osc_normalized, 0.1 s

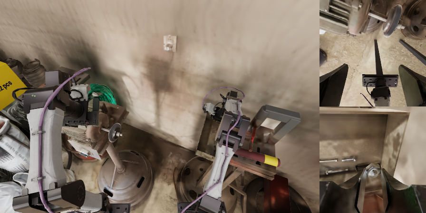R 501 -420 987, 33 16 -93, 90 -36 25, 25. L 269 256 1309, 47 -1 -88, 0 -100 1, 87. Camera -92 -43 1823, 65 1 -76, -1 -100 -2

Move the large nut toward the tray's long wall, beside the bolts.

[0.000, 0.001, -0.028, 0.002, 0.011, 0.000, 0.65, 0.000, 0.000, 0.000, 0.000, 0.000, 0.000, -1.00]
